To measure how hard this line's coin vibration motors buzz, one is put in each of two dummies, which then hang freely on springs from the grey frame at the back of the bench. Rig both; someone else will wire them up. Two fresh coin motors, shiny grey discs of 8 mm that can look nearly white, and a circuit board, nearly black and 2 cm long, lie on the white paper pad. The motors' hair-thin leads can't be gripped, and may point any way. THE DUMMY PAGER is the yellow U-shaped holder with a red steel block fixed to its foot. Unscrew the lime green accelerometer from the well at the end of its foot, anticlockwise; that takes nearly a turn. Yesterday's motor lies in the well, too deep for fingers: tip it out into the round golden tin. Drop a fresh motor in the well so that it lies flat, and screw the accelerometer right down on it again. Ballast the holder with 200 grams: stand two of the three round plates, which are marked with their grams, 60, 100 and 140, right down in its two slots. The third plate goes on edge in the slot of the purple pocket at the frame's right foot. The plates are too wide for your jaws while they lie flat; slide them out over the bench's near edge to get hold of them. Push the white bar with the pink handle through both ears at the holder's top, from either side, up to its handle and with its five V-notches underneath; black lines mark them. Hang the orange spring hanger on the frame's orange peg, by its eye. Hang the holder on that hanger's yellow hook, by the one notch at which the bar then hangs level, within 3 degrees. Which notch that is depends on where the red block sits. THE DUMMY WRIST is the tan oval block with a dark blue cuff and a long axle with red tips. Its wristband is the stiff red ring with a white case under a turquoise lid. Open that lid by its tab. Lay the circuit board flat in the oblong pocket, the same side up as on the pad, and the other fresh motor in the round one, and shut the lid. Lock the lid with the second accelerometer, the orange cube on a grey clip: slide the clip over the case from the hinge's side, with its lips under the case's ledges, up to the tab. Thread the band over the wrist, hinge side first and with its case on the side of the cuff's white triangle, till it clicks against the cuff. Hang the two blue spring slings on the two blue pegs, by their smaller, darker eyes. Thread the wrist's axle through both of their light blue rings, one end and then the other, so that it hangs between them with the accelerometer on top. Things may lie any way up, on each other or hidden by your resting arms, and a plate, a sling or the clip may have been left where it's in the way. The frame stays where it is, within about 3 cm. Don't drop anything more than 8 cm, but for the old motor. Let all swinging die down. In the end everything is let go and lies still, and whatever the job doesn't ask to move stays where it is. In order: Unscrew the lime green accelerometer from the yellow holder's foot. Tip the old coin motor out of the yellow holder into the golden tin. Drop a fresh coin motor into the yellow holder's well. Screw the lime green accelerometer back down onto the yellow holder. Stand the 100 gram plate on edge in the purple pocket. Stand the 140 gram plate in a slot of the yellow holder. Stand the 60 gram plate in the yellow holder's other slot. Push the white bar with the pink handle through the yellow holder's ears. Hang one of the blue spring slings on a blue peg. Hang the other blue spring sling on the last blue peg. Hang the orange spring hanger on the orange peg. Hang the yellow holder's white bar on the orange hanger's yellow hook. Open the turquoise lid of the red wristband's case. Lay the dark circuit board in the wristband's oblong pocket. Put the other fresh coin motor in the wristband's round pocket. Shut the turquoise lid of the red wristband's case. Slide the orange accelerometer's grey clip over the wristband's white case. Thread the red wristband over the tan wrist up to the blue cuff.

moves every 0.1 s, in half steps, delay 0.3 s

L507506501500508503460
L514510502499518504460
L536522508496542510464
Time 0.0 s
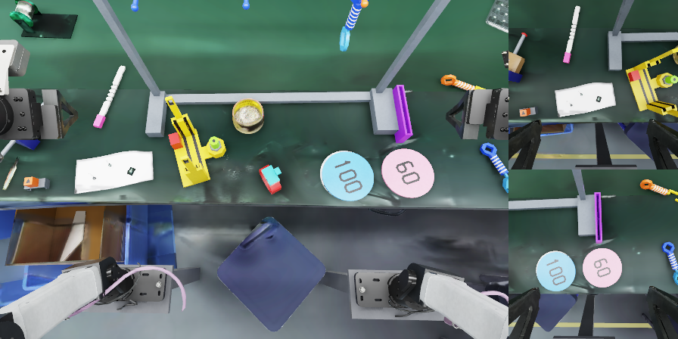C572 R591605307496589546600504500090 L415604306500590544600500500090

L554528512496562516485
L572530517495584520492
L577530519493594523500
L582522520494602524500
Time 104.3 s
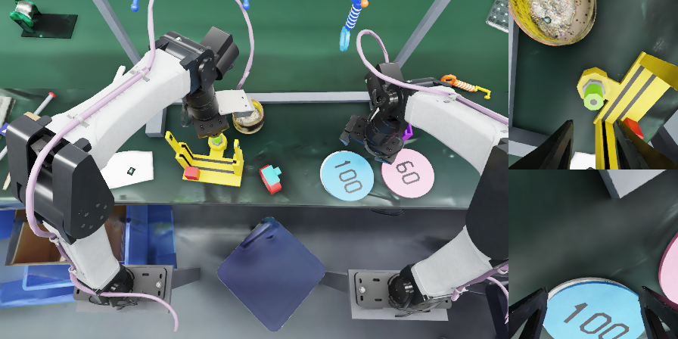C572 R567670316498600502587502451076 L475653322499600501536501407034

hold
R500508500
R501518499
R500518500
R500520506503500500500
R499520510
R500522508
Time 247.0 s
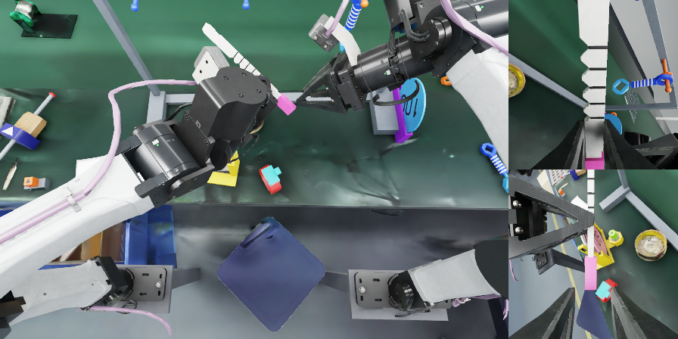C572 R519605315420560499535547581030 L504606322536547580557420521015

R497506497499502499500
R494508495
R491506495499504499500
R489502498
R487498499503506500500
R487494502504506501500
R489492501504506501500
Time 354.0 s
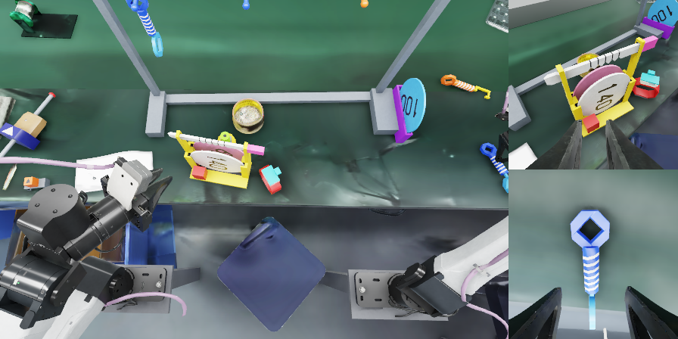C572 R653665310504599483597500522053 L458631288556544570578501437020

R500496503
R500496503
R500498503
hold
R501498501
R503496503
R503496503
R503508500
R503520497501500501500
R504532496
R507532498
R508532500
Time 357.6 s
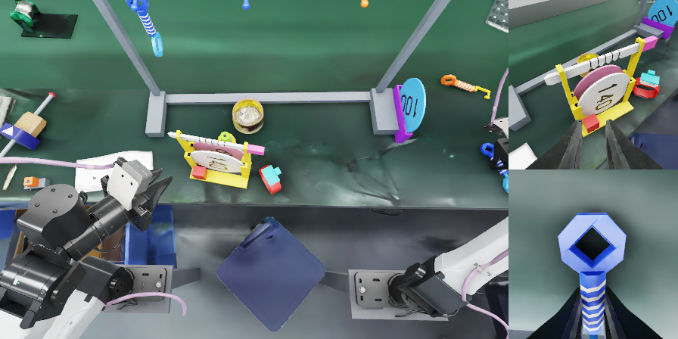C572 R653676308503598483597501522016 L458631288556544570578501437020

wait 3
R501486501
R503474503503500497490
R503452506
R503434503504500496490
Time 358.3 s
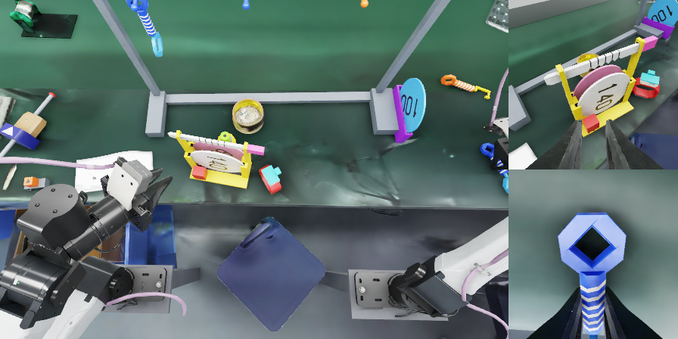C572 R653676308503598483598501522015 L458631288556544570578501437020

R493412502510500495490
R481398497514500497490
R443382494528500499490
R409380493543502501490
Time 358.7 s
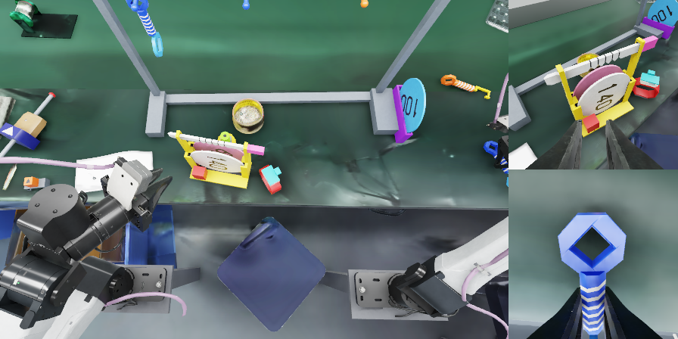C572 R653672308503598482598501521015 L458631288556544570578501437020

R375390497551502503490
R365398517560502503490
R362410542562502503490
R361420549564504504490
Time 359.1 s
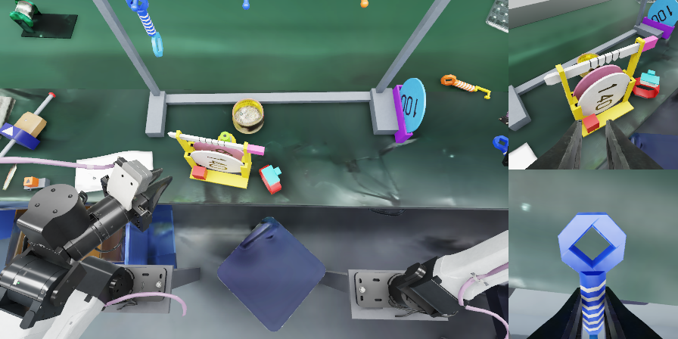C572 R645658304501600493598500519015 L458631288556544570578501437020

R364428551561506504490
R364430554560506506490
R365430558561508507490
R367432563561508507490
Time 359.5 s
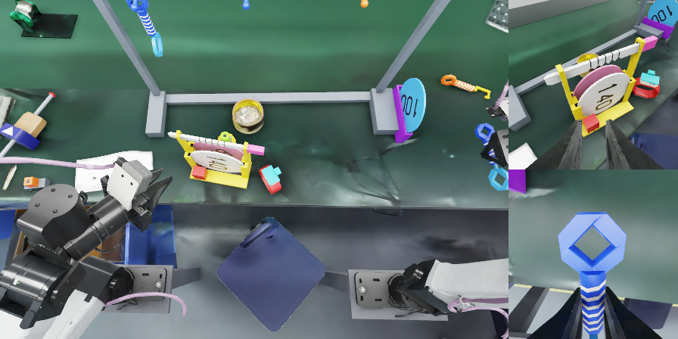C572 R622645306499598518598497519015 L458631288556544570578501437020

R366434564561510507490
R366432567563512509490
R370430571563516509490
R374428572564518510490
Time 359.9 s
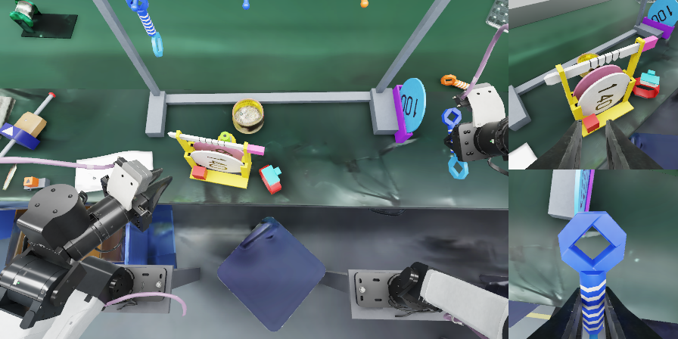C572 R598637311496592539598496519015 L458631288556544570578501437020

R377424578567520510490
R378422580568522511490
R379414582570524512490
R379412585570524515490
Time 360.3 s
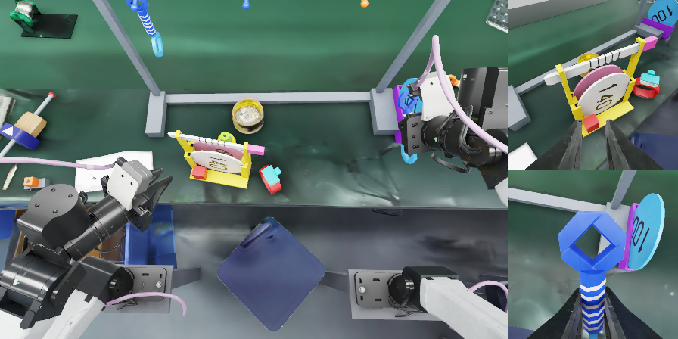C572 R573632317491581557598496520015 L458631288556544570578501437020

R379414585572524517490
R378410583573524518490
R376396582576522521490
R375382581579522523490
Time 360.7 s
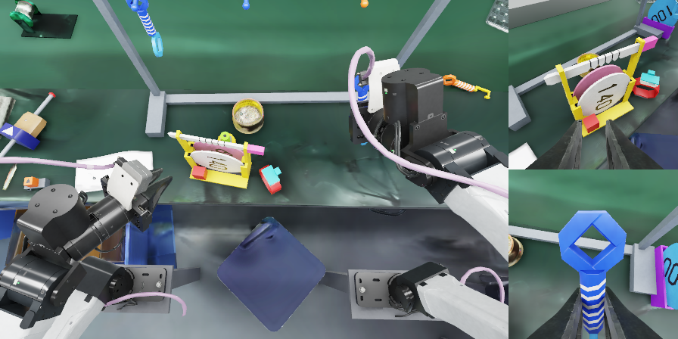C572 R550627325491566574598493518015 L458631288556544570578501437020

R379370576580520528490
R384368570579520529490
R403374555572518528490
R418378545566516525490
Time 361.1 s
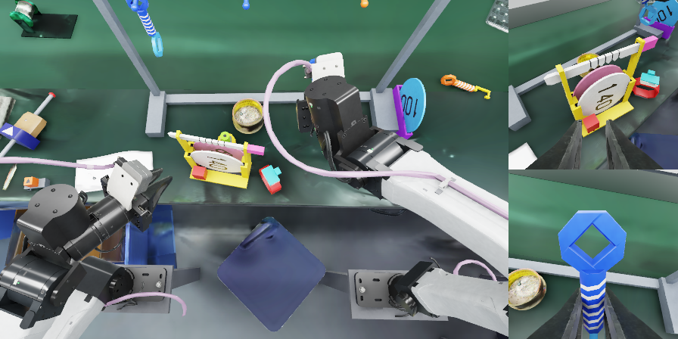C572 R528625335493548588598490514015 L458631288556544570578501437020

R440384530559514524490
R453392522552512523490
R467402513543510521490
R473412508539508520490
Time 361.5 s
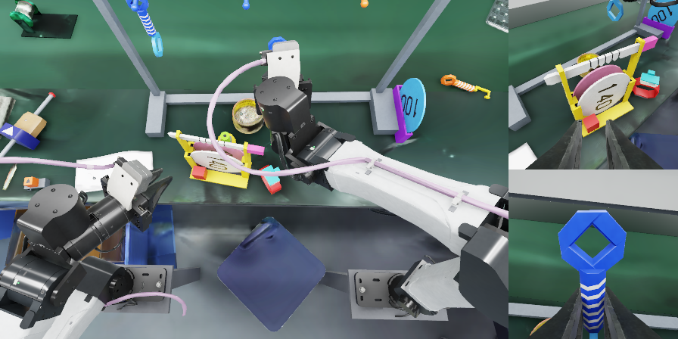C572 R510618343494524597599492509015 L458631288556544570578501437020

R483422504532508518490
R489430498526506516490
R496438496522506515490
R498442493519504515490
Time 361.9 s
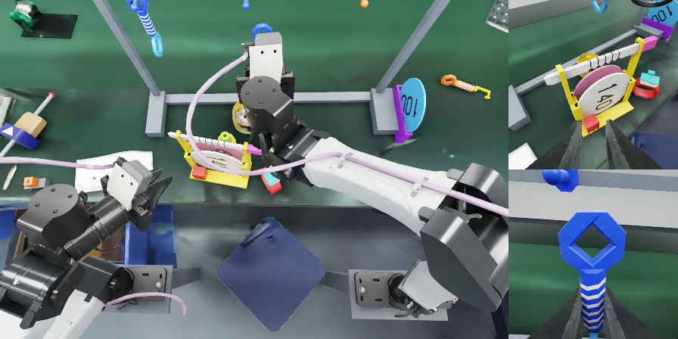C572 R504613347495510599600494505015 L458631288556544570578501437020

R500448494518504513490
R500452494515504514490
R498452493515502514490
R498454493515502514490
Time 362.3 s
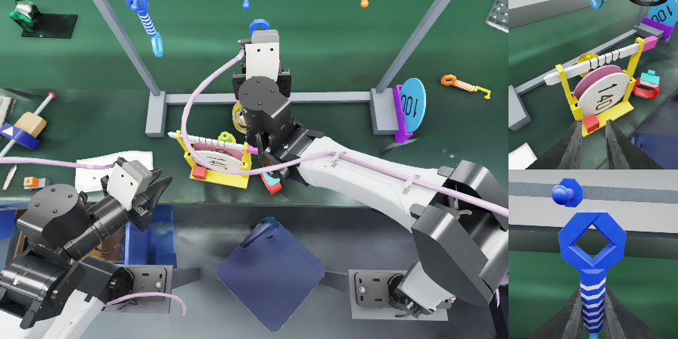C572 R503611347496506600600494504015 L458631288556544570578501437020

R498456493513502512490
R501464496512502511490
R503472497509502508490
R504482498506500505490
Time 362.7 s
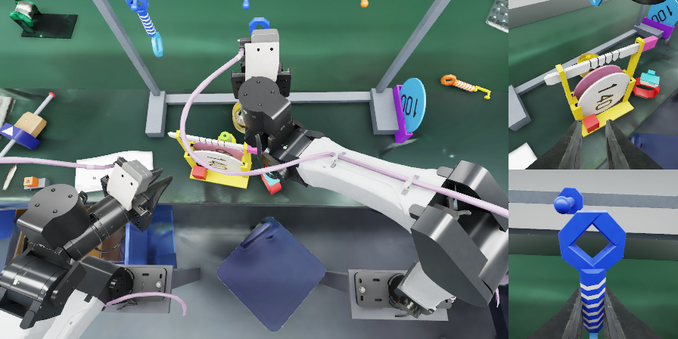C572 R503609347497504600600496503015 L458631288556544570578501437020

R501490499
R501494499
hold
hold
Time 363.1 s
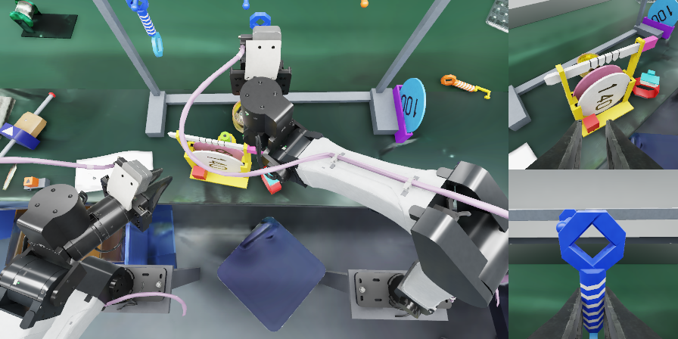C572 R503605347498499600600500502015 L458631288556544570578501437020

hold
R494498503
R489500509
R484500515497500500490
R478504518
R477518519493500496490
R477536519491500492490
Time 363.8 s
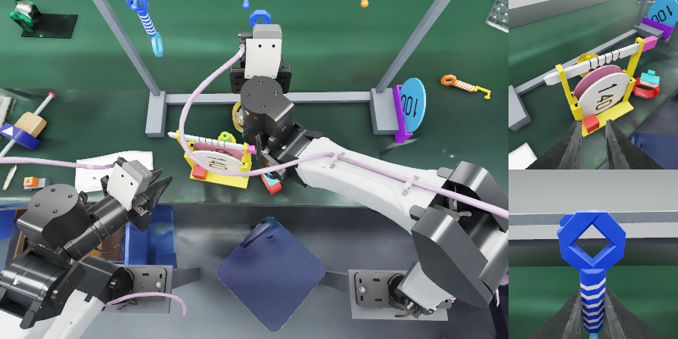C572 R502603347498498600600501502015 L458631288556544570578501437020

R477544519491500492490
R477542519490500493490
R481536515491500495490
R482532514493500496490
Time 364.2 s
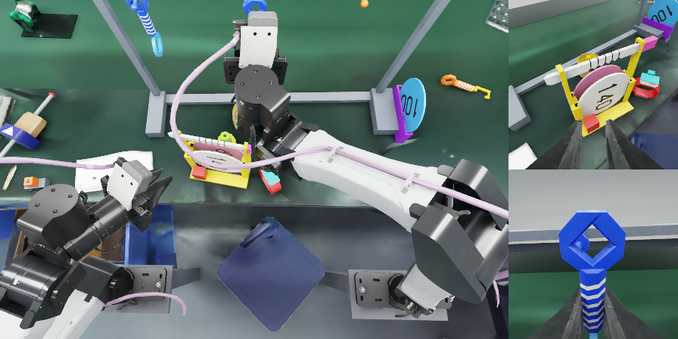C572 R500600349498497600600502502015 L458631288556544570578501437020

R485532513493500496490
R486534512493500496490
R488536510493500496490
R490536508493500496490
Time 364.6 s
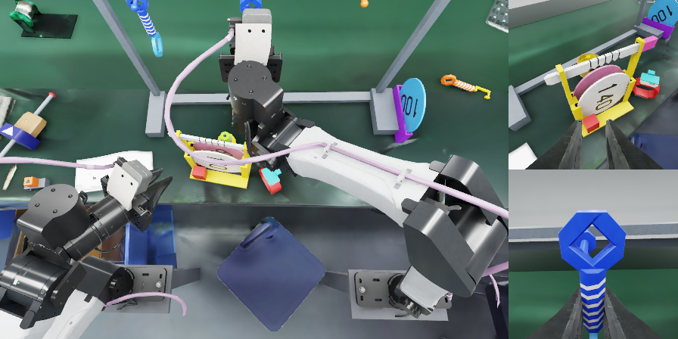C572 R498600350498498600600502502015 L458631288556544570578501437020

R490534508493500496490
R490534508493500496490
R490532508494500495490
R492530506496500496490
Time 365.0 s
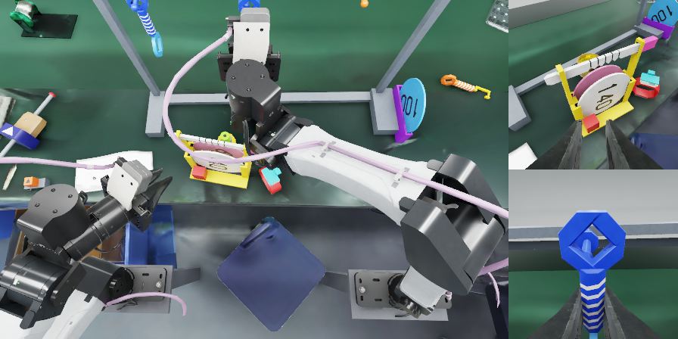C572 R498601351498498600600501502015 L458631288556544570578501437020

R496520504
R499506501
hold
R501496499
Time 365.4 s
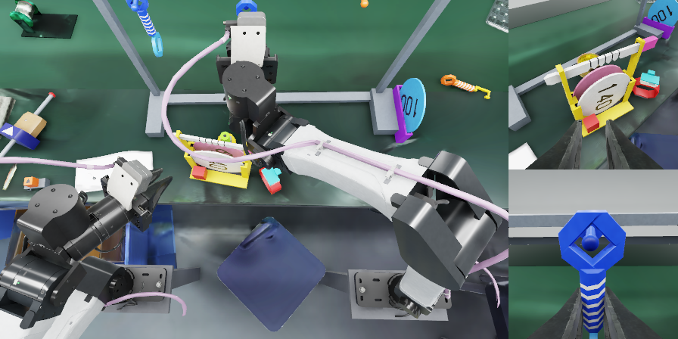C572 R497604352498500600600499502015 L458631288556544570578501437020

hold
R500496500
hold
hold
R501496499
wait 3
R500496503
R500496508
R501494514
R499496518
R498502520
R501510523
R502510524
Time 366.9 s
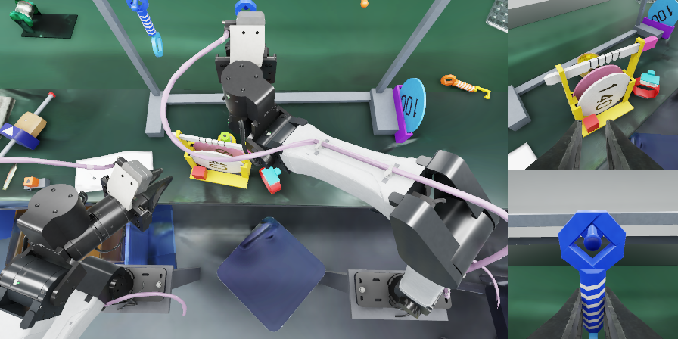C572 R496604352498500600600500502016 L458631288556544570578501437020

R504510522
R502510521
R504510520
R502510518
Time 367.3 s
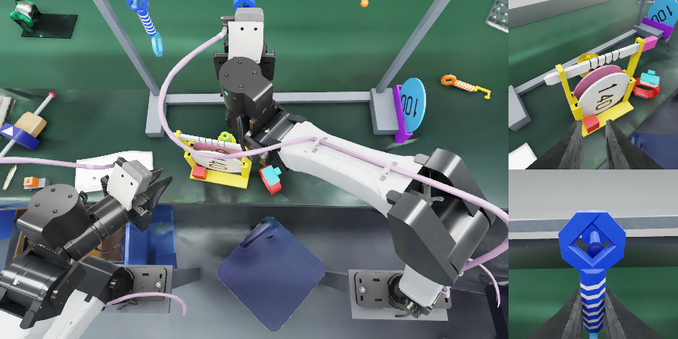C572 R496603353498499600600501502016 L458631288556544570578501437020

R502510518
R502510518
R502510515
R502510510
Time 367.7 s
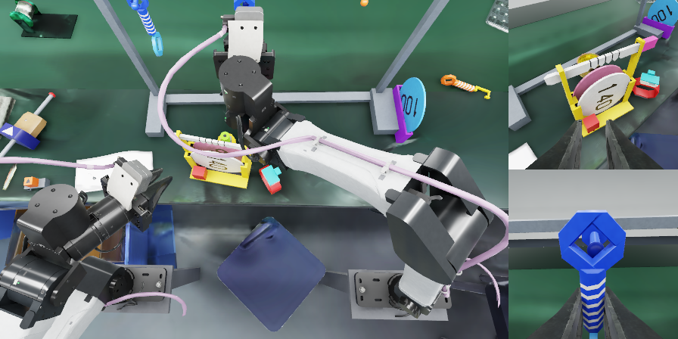C572 R496603353499499600600501501016 L458631288556544570578501437020

R503510506
R503510503
R503510503
R504510501
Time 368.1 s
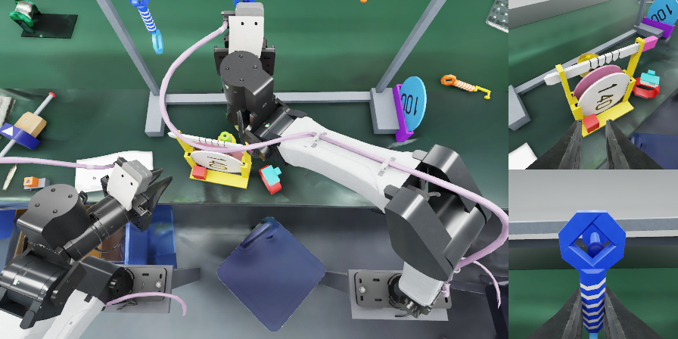C572 R496603355497499600600501503016 L458631288556544570578501437020

R503510500
R503510500
R503508500
hold
R494490492
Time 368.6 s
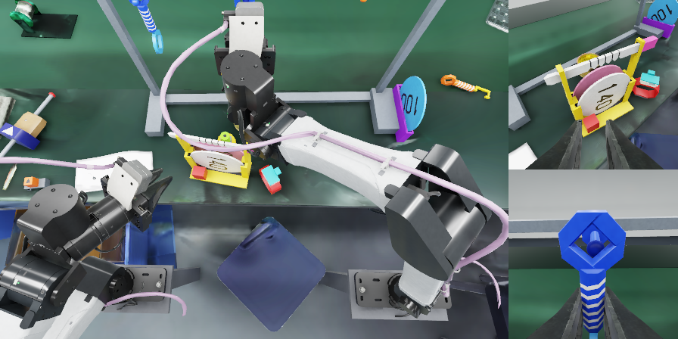C572 R496604356497500600600500503016 L458631288556544570578501437020

R492486488
R495486490
R497486492
R496488496
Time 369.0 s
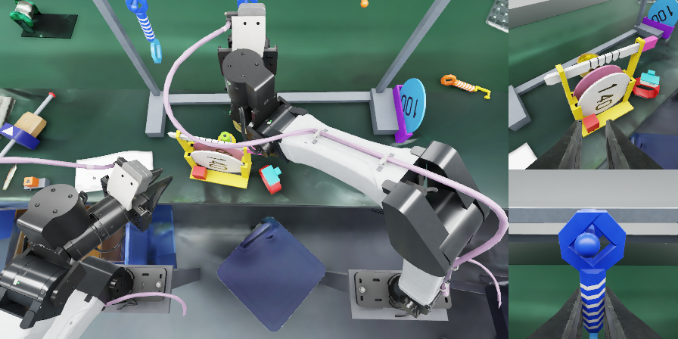C572 R497606357498502600600498502016 L458631288556544570578501437020

R496490504
R499494513
R499496518
R499496518
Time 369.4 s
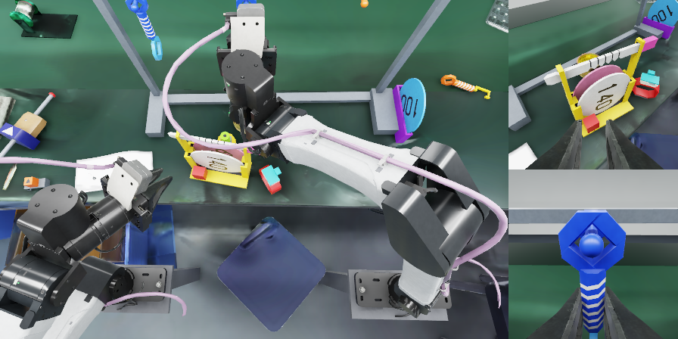C572 R497606357498502600600499502016 L458631288556544570578501437020

R499498518
R501500520
R502500518
R502498515
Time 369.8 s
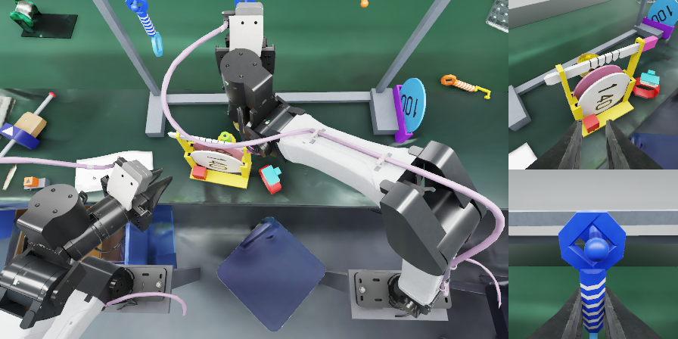C572 R496605357497501600600499503016 L458631288556544570578501437020

R503498511
R503498511
R503498511
R503498511
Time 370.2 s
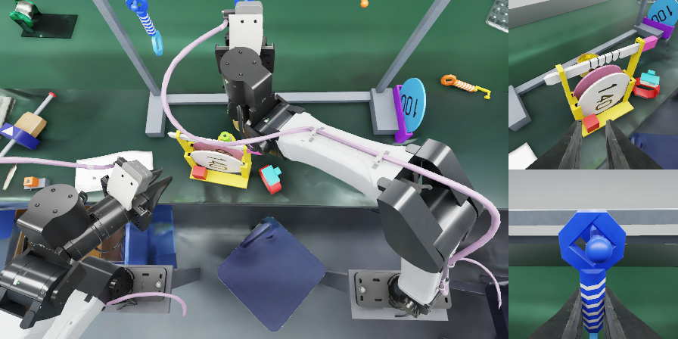C572 R496606358497501600600499503016 L458631288556544570578501437020

R505498510
R502498507
hold
hold
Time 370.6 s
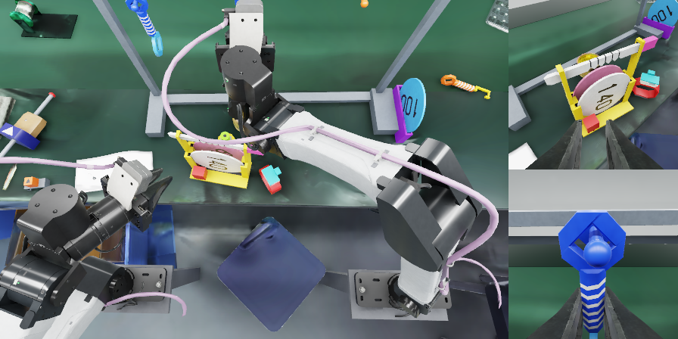C572 R496606359498501600600500502016 L458631288556544570578501437020

hold
hold
R500500500500500500516
R500502500500500500516
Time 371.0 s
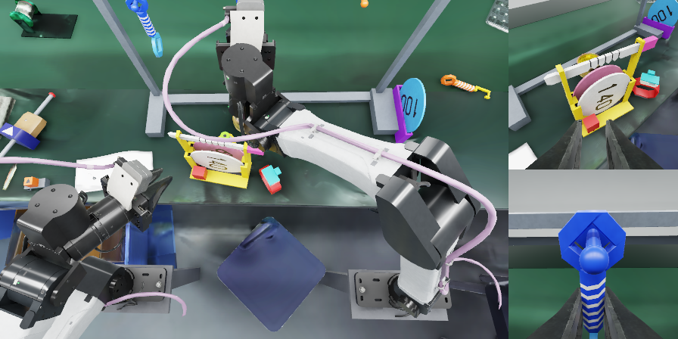C572 R496605360498501600600500502016 L458631288556544570578501437020

R500500500500500500514
hold
hold
hold
hold
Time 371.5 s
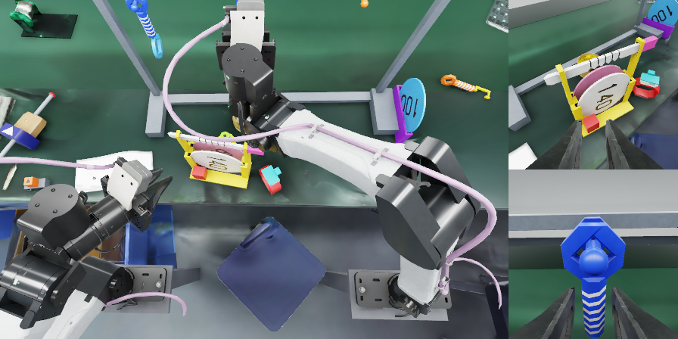C572 R496605360498500600600500502030 L458631288556544570578501437020

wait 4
R501494490
R502486483501498501500
R503478464
R508472447503500503500
R519474428499498501496
R530472419499498501500
R566486428493498493500
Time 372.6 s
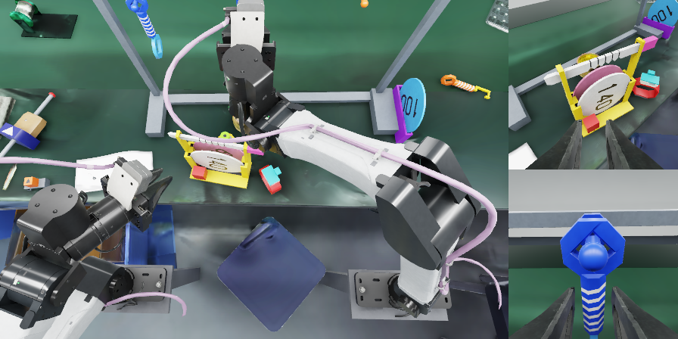C572 R496606359498501600600499502030 L458631288556544570578501437020

R594506439485498486500
R615524448478494480500
R627532456473492476500
R640538460469490472500
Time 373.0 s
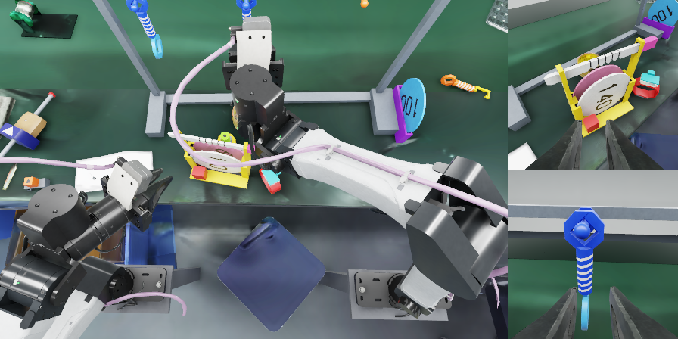C572 R501606348495504600600496505027 L458631288556544570578501437020

R643542460467486467500
R647548461464482465500
R646550462462480462500
R643552465459478459500
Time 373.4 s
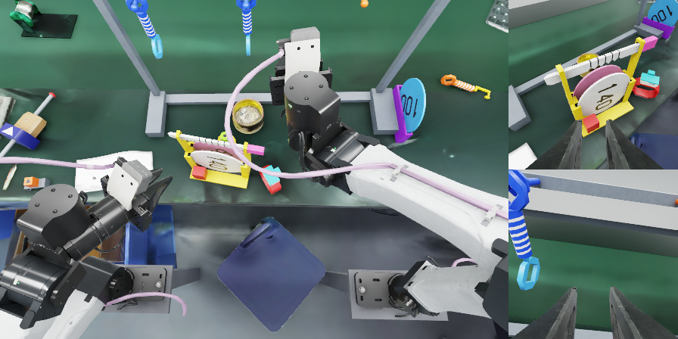C572 R522609343495517598599485508027 L458631288556544570578501437020

R640556465456476459500
R639560470454474458500
R636564470453474460500
R631558476454472461500
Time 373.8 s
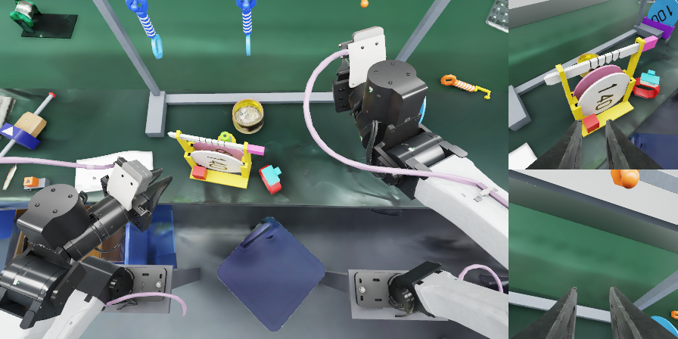C572 R550612341496533594595471514027 L458631288556544570578501437020

R624538483457470464500
R616532495460468464500
R610542498457468464500
R606552500455470464500
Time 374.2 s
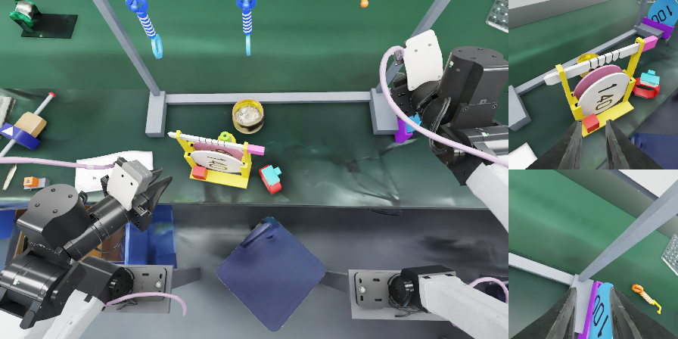C572 R578620339502554584587458525027 L458631288556544570578501437020

R606554502455472464500
R605554509455472464500
R607558514455474464500
R604568519452474461500
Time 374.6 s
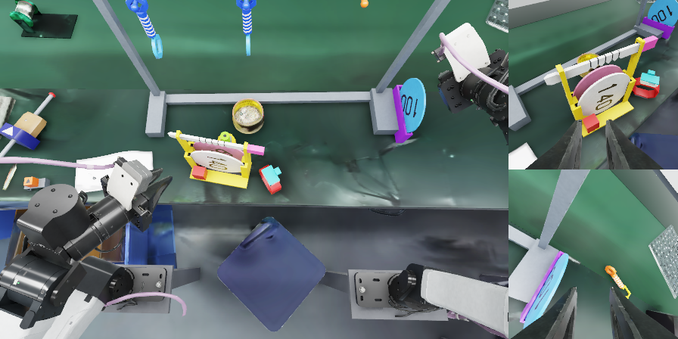C572 R600624343506568573576450540027 L458631288556544570578501437020

R603576524450476460500
R593588528447478457500
R586596530448480456500
R566604528448482456500
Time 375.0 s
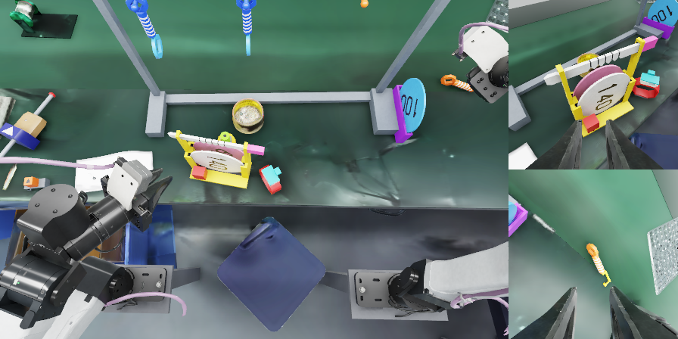C572 R620633349514580559562447558027 L458631288556544570578501437020

R554606527450484457500
R536596522457488464500
R521582519465490470500
R512560508477494481500
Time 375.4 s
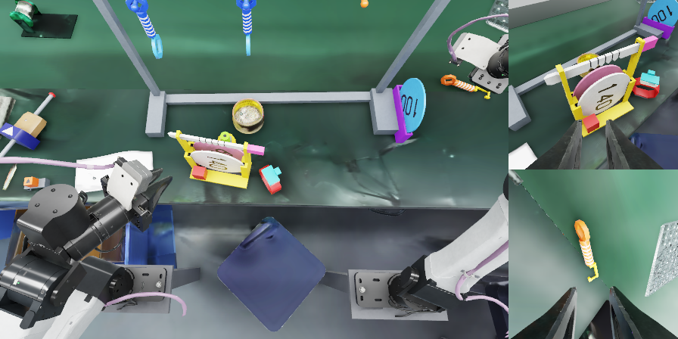C572 R634648358526587542545451574027 L458631288556544570578501437020

R513542501484496488500
R511528494490500493500
R510520498494500495500
R504514496
